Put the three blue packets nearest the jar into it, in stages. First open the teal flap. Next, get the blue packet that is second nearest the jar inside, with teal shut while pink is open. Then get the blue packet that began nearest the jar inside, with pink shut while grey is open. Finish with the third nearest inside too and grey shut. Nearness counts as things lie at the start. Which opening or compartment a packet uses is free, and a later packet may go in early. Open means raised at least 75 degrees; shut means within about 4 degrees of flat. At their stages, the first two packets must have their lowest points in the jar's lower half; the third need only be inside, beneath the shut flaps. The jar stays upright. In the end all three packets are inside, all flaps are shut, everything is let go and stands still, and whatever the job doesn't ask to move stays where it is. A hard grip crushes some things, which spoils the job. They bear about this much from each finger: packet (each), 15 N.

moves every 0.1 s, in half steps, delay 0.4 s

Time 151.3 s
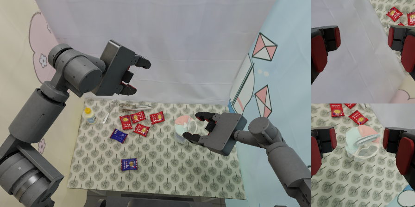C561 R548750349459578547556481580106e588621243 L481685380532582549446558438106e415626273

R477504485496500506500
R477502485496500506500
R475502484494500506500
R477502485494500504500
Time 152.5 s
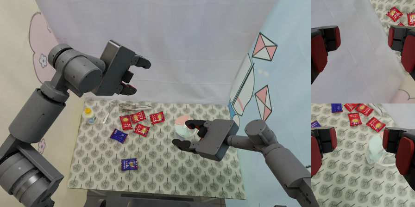C561 R534751340450577539559497581106e589621245 L481685380532582549446558438106e415626273

R475508488496500506500
R479508489496500504500
R479510489496498504500
R477512489496498504500
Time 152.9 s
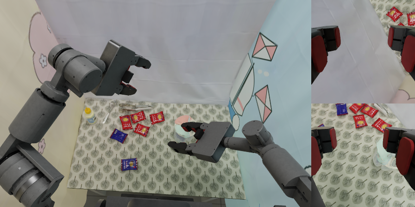C561 R529752337447576537559502581106e588622246 L481685380532582549446558438106e415626273

R475512488494500504500
R477512489496500504500
R479512489496498504500
R479512489496498504500
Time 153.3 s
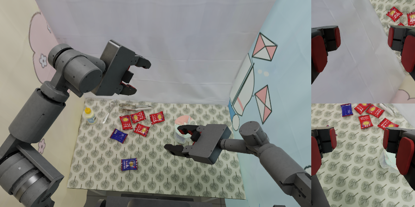C561 R524755334444575534558506581105e589622249 L481685380532582549446558438106e415626273

R477514489496500504500
R477514491496500504500
R477514491496498504500
R479514491
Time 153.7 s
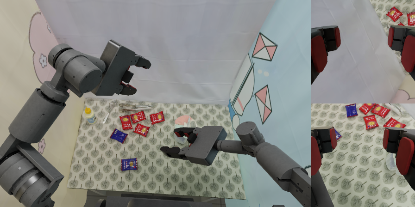C561 R520757331442575532557510581106e589623252 L481685380532582549446558438106e415626273

R479514491498498504500
R479514491
R479516491496498504500e493510520
R477516491496498504500
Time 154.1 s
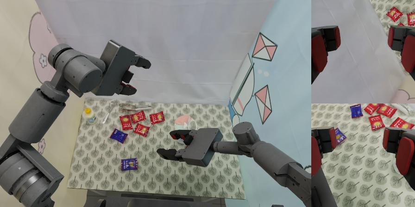C561 R515760330439574529556514581106e590624256 L481685380532582549446558438106e415626273

R479516491
R482516493498498504500
R480516493
R480518493498498504500
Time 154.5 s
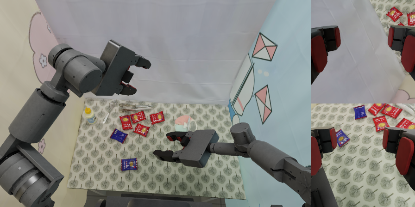C561 R510763328437572527555517582106e590626261 L481685380532582549446558438106e415626273

R480518493498496504500
R482518493
R482516493498498504500
R480518493
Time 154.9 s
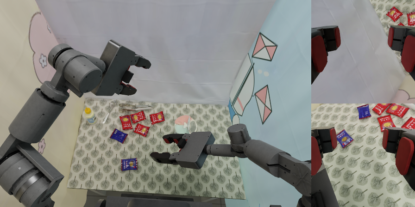C561 R506766326434571526553520582106e590629266 L481685380532582549446558438106e415626273

R480520493498498504500
R480518495498496504500
R482518493
R482518493500496504500
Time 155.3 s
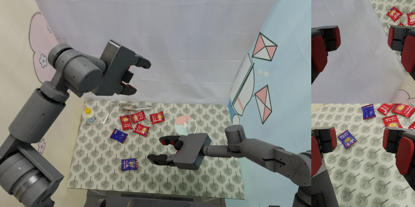C561 R502770325432569523551522583106e591632272 L481685380532582549446558438106e415626273

R480520495500496506500
R480520493498496504500
R482518495500496504500
R484518495
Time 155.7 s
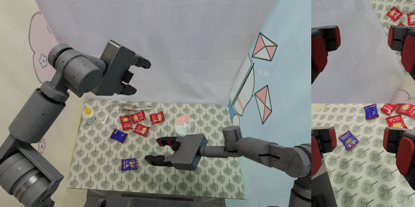C561 R498774324430568521549524584106e591636277 L481685380532582549446558438106e415626273

R482520493500496504500
R482520495500496506500
R482520495500496506500
R482522493500496504500
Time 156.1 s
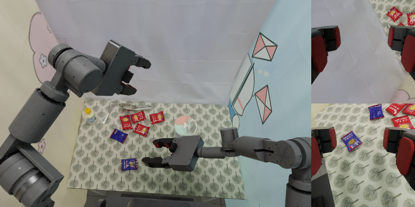C561 R494778323427566520545525585105e591641284 L481685380532582549446558438106e415626273

R482518495500496504500
R484518495502496506500
R482520495502494506500
R482522495502494506500
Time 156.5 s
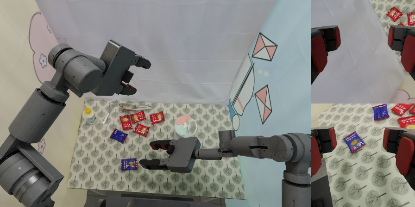C561 R490782322424563518542526587106e591647289 L481685380532582549446558438106e415626273

R482522495502494506500
R488516495
R488516497504496504500
R484520497504494508500
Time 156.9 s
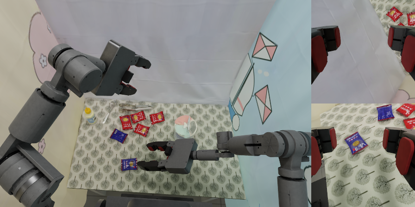C561 R486786321421559516538526589106e591654294 L481685380532582549446558438106e415626273

R484522495504494508500
R486520495504494506500
R484520495504494508500
R484522495507492510500
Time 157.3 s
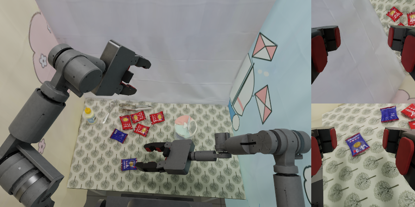C561 R483789320418556514534526591106e590661298 L481685380532582549446558438106e415626273

R484522493506492508500
R488516497504494506500
R490514497504494506500e511538511
R488516497506492508500
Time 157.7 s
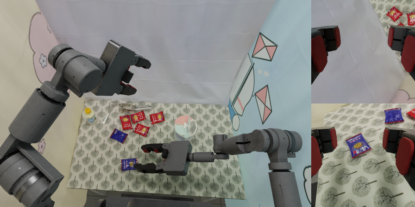C561 R480794320415551512528524593105e591670303 L481685380532582549446558438106e415626273

R490516497506492508500
R490514497504494508500
R492512497504494508500
R492510497506494508500
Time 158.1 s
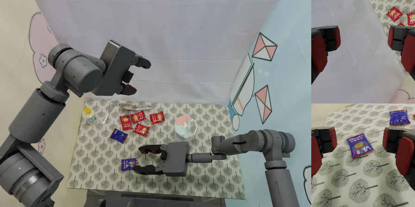C561 R477797319412546510522521595106e591680305 L481685380532582549446558438106e415626273

R492510497506494508500
R494510496506494506500
R496510498504496506500
R496508498504496506500
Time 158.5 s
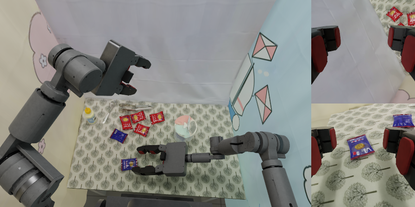C561 R475800318409541507516518597106e592688307 L481685380532582549446558438106e415626273

R496508498506494506500
R496506498506494506500
R496506498504496506500
R496506498504496506500
